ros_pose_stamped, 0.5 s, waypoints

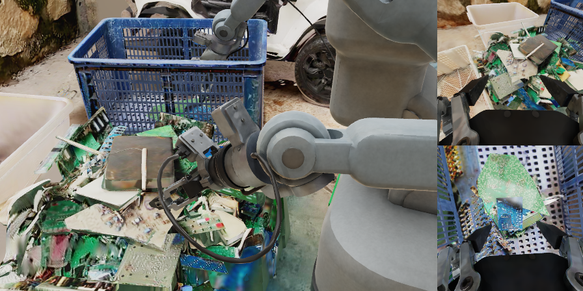R 575 -483 103, 31 -4 -95, 17 -98 9, 95. L 287 326 354, 75 -24 -61, -28 -96 4, 101. Camera -33 914 859, 31 -79 -53, -93 -37 0
right_pose: {position: {x: 0.5750, y: -0.4834, z: 0.1032}, orientation: {x: 0.984, y: 0.089, z: 0.153, w: 0.032}}
right_gripper: {position: 0.0949}
left_pose: {position: {x: 0.2874, y: 0.3261, z: 0.3543}, orientation: {x: 0.890, y: -0.118, z: 0.433, w: 0.078}}
left_gripper: {position: 0.1014}

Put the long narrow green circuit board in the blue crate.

right_pose: {position: {x: 0.5552, y: -0.4562, z: 0.2766}, orientation: {x: 0.986, y: 0.091, z: 0.138, w: 0.021}}
right_gripper: {position: 0.0953}
